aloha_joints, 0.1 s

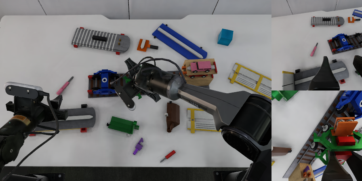R joints 49 114 -78 -25 43 -63, 338 -13 140, 38 6 -92, 72 60 34, 26. L joints -9 46 -21 -7 18 8, 245 260 235, 75 -15 -64, -19 -98 0, 52. Camera 11 5 845, 38 0 -92, -2 -100 -1
[-0.156, 0.810, -0.360, -0.120, 0.314, 0.135, 0.52, 0.850, 1.981, -1.369, -0.441, 0.759, -1.096, 0.26]

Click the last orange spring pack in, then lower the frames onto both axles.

[-0.156, 0.810, -0.360, -0.120, 0.314, 0.135, 0.53, 0.854, 2.016, -1.360, -0.570, 0.724, -1.355, 0.00]
